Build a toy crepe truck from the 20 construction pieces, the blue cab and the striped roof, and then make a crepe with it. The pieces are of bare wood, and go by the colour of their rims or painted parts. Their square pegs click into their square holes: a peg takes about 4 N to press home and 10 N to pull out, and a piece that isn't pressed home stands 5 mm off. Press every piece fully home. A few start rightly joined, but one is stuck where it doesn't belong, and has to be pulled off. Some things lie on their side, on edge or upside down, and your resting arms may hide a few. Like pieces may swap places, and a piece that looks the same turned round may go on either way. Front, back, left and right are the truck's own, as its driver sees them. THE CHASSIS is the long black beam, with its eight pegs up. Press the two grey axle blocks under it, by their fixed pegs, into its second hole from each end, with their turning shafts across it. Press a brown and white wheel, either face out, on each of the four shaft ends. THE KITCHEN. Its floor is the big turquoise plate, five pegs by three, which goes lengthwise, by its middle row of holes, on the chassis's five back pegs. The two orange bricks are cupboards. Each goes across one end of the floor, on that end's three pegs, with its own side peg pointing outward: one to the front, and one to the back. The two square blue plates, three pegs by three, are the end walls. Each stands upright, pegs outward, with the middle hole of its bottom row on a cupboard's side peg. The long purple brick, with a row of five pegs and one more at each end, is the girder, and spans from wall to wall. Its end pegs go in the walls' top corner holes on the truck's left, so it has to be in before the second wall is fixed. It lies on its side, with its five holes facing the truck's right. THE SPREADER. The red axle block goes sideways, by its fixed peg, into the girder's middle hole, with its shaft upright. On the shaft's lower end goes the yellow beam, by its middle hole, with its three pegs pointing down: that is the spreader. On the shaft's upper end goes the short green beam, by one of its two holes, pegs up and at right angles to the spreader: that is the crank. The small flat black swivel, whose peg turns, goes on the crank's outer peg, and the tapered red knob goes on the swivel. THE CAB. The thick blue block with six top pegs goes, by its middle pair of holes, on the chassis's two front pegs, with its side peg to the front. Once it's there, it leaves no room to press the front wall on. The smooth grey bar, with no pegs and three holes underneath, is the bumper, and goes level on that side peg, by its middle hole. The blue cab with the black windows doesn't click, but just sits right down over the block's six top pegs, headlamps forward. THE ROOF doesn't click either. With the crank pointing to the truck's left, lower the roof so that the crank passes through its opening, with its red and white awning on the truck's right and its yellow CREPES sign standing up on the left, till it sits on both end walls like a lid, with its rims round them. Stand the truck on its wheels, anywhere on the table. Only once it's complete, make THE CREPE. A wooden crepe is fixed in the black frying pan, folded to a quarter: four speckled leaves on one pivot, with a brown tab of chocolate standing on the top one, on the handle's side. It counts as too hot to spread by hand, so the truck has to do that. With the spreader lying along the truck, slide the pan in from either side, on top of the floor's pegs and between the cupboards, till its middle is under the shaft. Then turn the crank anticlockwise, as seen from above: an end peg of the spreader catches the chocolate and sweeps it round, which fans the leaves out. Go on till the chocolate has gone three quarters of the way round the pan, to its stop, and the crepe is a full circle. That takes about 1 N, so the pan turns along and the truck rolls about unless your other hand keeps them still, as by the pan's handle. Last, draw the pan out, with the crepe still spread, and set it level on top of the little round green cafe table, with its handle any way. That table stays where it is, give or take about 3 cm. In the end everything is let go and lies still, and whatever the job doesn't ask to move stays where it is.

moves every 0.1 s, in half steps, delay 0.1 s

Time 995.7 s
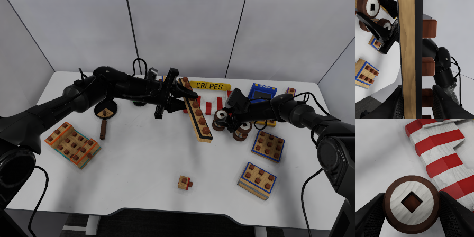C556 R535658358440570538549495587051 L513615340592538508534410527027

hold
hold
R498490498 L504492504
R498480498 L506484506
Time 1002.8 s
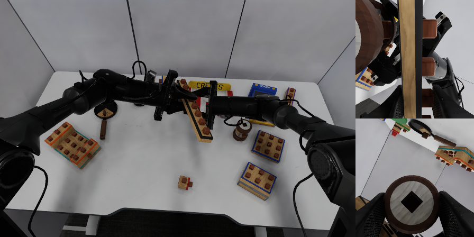C556 R504632351409530528490550414051 L512617341592539510534411529027

L498508498
L498508498
L500508498
L500504500
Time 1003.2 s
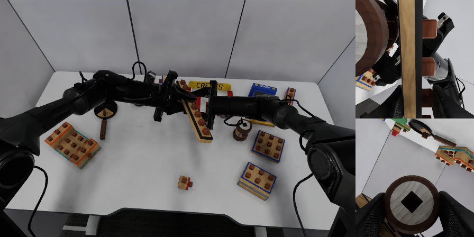C556 R504632351409530528490550414051 L512618341591539511535411530027

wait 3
L500504500
L498504500
L498506500
L498506500
L496506498
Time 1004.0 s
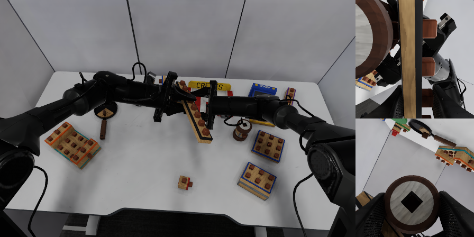C556 R504632351409530528490550414051 L512618341591539511535411530027

L496508498
L496506498
L498504498
L498504498
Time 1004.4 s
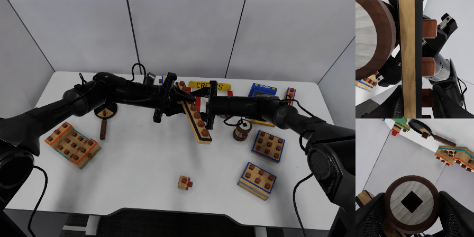C556 R504632351409530528490550414051 L511619340591539511534411530027

L498504498
L498504500
L498504500
L498504500
L500504498
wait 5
L504494502
L508486503
L506490504
L500494506
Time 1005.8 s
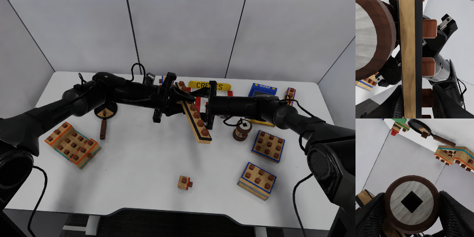C556 R504632351409530527491550414051 L511619341591539511534412532027

L500496504
L502494504
L504494502
L504494502
L502494502
L502494502
L502496502
L502496502
hold
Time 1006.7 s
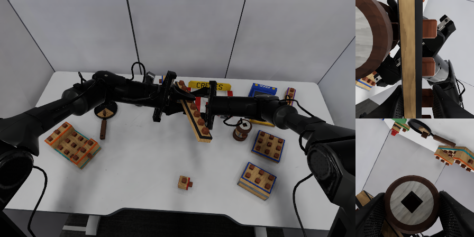C556 R504632351409530527491550414051 L511618341591539511534411531027

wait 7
L498500498
hold
hold
hold
hold
L498500496
L498502496
L498502496
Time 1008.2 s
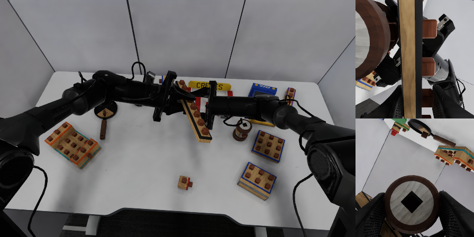C556 R504632351409530527491550414051 L511618341591539511535411531027

L498500496
L496500498
L496502496
L496502498
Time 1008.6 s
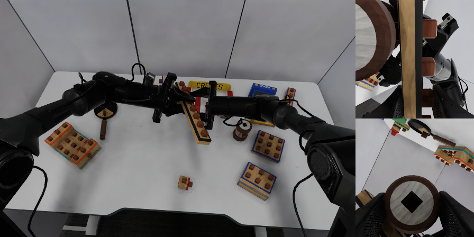C556 R504632351409530527491550414051 L511619340591540510535411530027

hold
hold
hold
hold
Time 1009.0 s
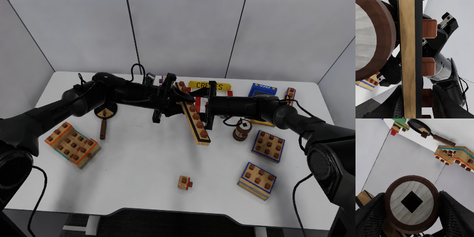C556 R503632351409530527491550414051 L511619340591539510535411529027

L502494502
L506488506
L504490504
L500494504
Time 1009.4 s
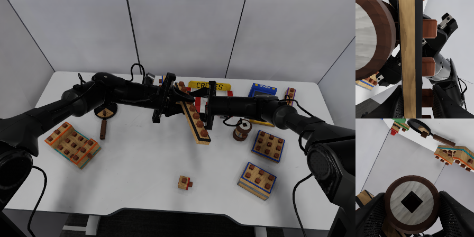C556 R503632351409530527491550414051 L511619340591539511534411531027

L500496504
L502496502
L502496502
L502496502
L502496502
L502496502
L502496502
L502496502
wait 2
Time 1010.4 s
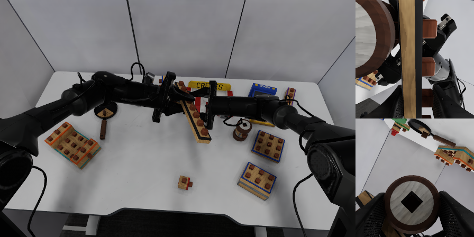C556 R504632351409530527491550414051 L511618340591539511534411531027

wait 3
L500504500
L500506500
L500508500
L500508500
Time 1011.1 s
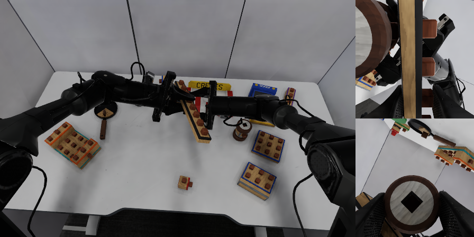C556 R504632351409530527491550414051 L511618341591539511535411530027

L498510498
L496512498
L498512498
L498508498
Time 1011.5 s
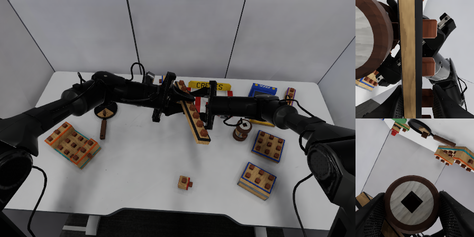C556 R504632351409530527491550414051 L511619340591539511535411529027

L500506498
L500506500
L500506498
L500504500
L500504500
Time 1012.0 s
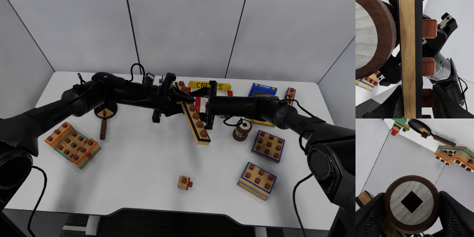C556 R504632351409530527491550414051 L511619340591539511535411529027

L498504500
L498504500
L498504500
L500504500
L500504500
L500504500
L500504500
hold
L502496504
L505490508
L507482516
L508474521
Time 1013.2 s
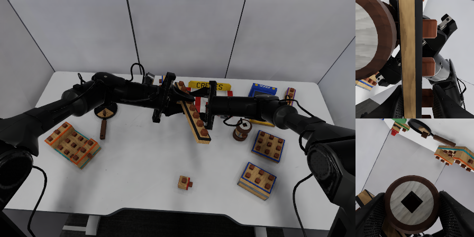C556 R504632351409530527491550414051 L511619341591539511534411531027

L506472532
L505472536506502498490
L504478528506504498490
L500484524504504498490
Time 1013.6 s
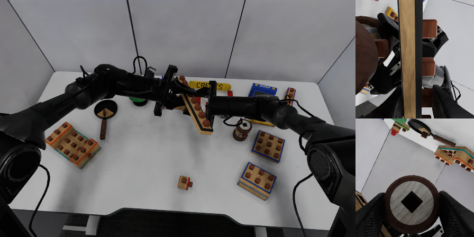C556 R504632351409530527491550414051 L512617346591540511534412532027

L500486520504504498490
L500486520
L499484516506502498490
L499484516506502498490
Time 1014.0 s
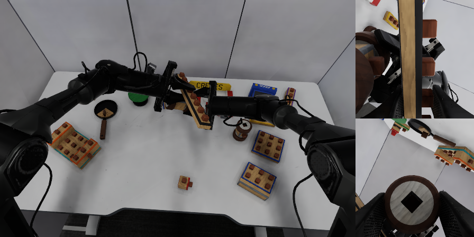C556 R504632351409530527491550414051 L511618349591539511534412532027

L499484516506504500490
L499486518506504500490
L499486510
L500486504
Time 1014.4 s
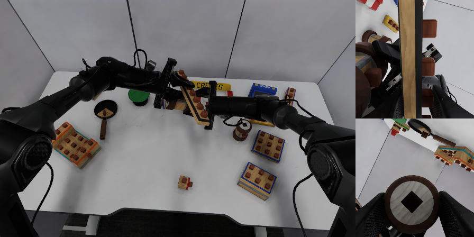C556 R504632351409530527491550414051 L511618352591540511535412532027

L500484502
L502482500
L502484500
L500486500
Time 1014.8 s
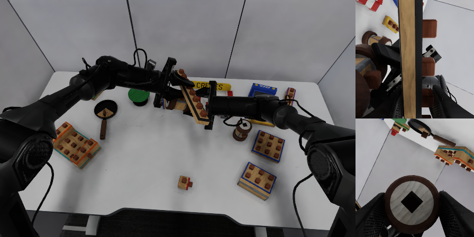C556 R504632351409530527491550414051 L511617352591539511535411531027

L500490500
L500494500
L500496500
hold
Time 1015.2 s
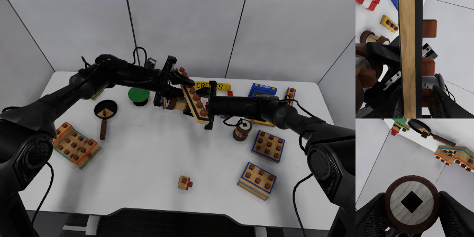C556 R504632351409530527491550414051 L511616352592539510535411530027

hold
L500490496
L502482494500500498490
L503472488498500498490
L503464482
L504462472496498498490
L505468462
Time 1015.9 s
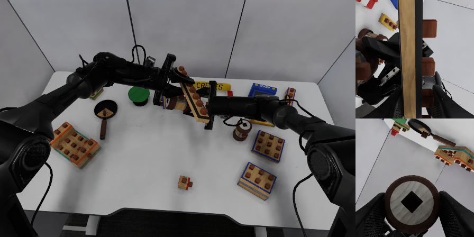C556 R504632351409530527491550414051 L511613351592539511534411531027

L509490455494500498490
L509512459494500498490
L508520471
L507518481
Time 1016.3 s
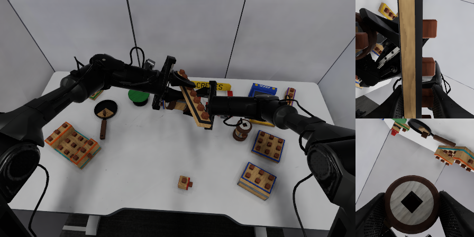C556 R504632351409530527491550414051 L511612345592539509534412533027

L505514488
L503512488
L503510490
L503508490
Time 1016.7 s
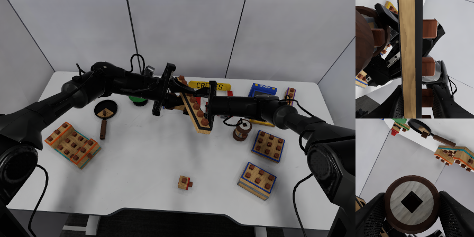C556 R504632351409530527491550414051 L511615343592539509534412534027

L503508490
L503508490500498498490
L503506492
L506502494
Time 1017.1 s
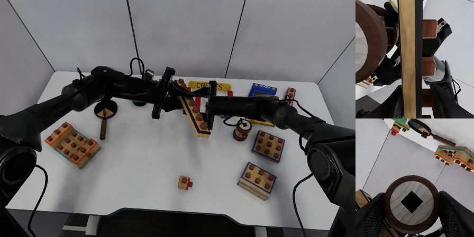C556 R504632351409530527491550414051 L510617342592539509534412534027

L506496496
L506496496
L506496496
L506496496
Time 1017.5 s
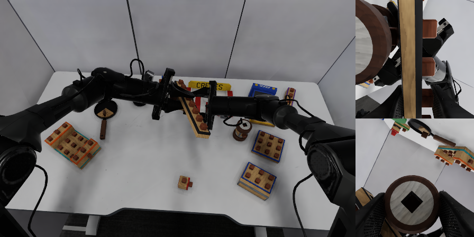C556 R504632351409530527491550414051 L510618342592539509533412535027

L504496496
L502498498
hold
hold
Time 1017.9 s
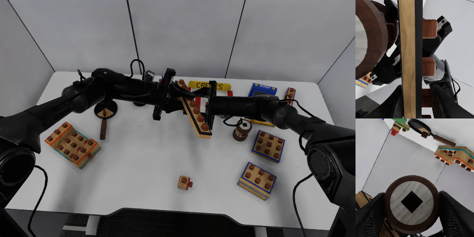C556 R504632351409530527491550414051 L511617342592538510533412534027

hold
L500504496
L498506494
L498504496
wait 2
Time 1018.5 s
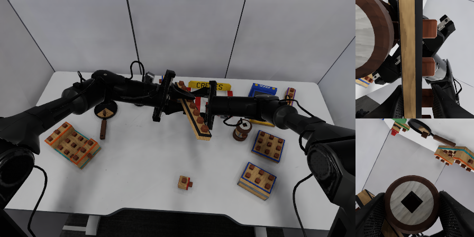C556 R504632351409530527491550414051 L511618341592538510533412535027

hold
L498502502
L496502506
L496502504
L496502504
L496502504
L496502504
L496502504
L498502504
hold
hold
L500502502
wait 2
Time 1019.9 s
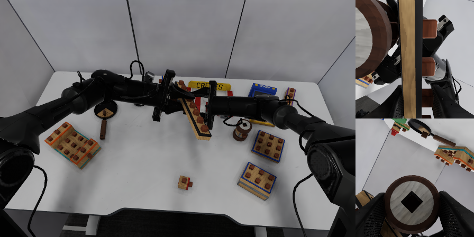C556 R504632351409530527491550414051 L511618341592538510533412534027

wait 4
L498500498
hold
L498502498
L498502496
L498504496
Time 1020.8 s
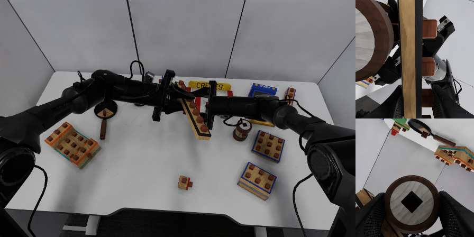C556 R504632351409530527491550414051 L511618341592538509533412534027

L496508494
L496508494
L498506496
L498504496
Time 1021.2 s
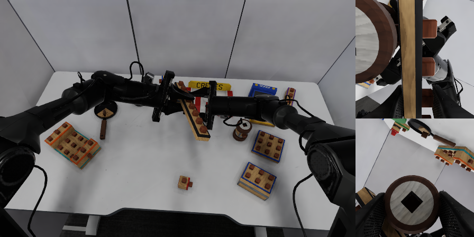C556 R504632351409530527491550414051 L510618341592538510533412533027

L498502496
L498502496
L498504496
L498502496
L498502496
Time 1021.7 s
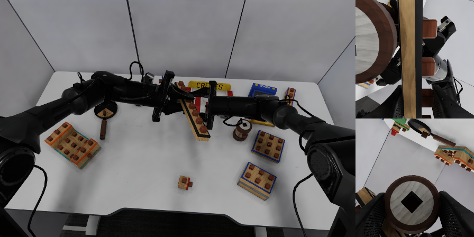C556 R504632351409530527491550414051 L510618341592537510532412534027

L500504496
L500502496
hold
hold
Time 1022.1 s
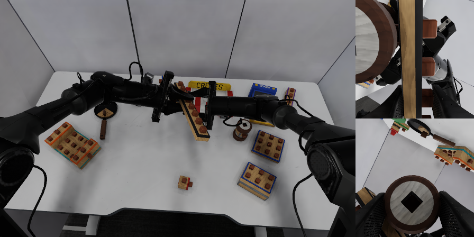C556 R503632351409530527491550414051 L510618341592537510532412534027

hold
hold
L500504500
L498506498
L498506500
L498504500
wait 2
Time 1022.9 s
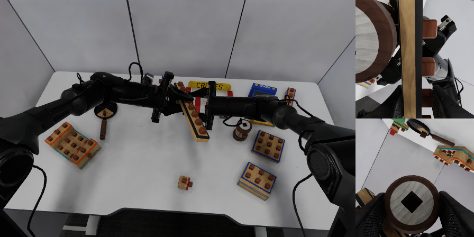C556 R503633351409530527491550414051 L510619341592537510532411533027

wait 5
L506494502
L512488505
L506490506
L502494506
L502496506
L502496504
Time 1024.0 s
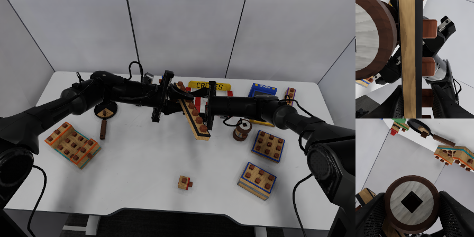C556 R503633351409530527491550414051 L510618341592538510532412535027

L502496504
L502496506
L502496506
L502496504
L502496504
L502498502
hold
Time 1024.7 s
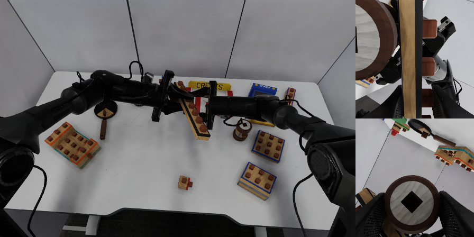C556 R504632351409530527490550414051 L510618341592538510533412535027

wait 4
L502494502
L504490504
L506490506496498502490
L508494503492498505490
L504498500494498502490
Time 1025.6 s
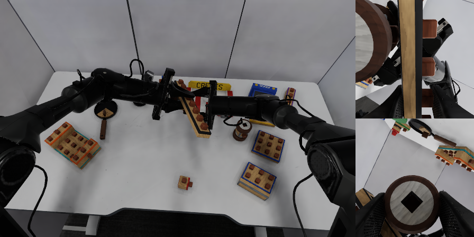C556 R504632351409530528490550414051 L511617342592538510533412535027

hold
hold
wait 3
L500500498
L502498496
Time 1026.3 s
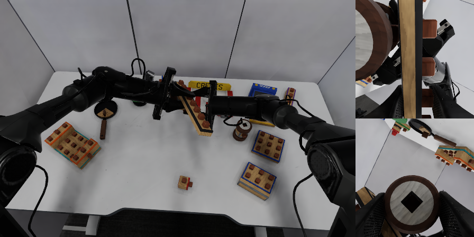C556 R504632351409530528490550414051 L511618342591540510533414538027

L502498496
L502496496
L500494498
L500494498
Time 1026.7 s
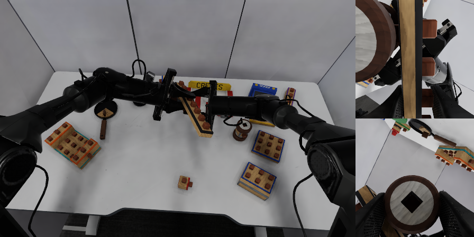C556 R504632351409530528490550414051 L511618342591540510534414538027

L500494498
L500494498
L500494498
L500494498
L500496500
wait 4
L500498500
L498500500
hold
L496504500
L494508498
L494506498
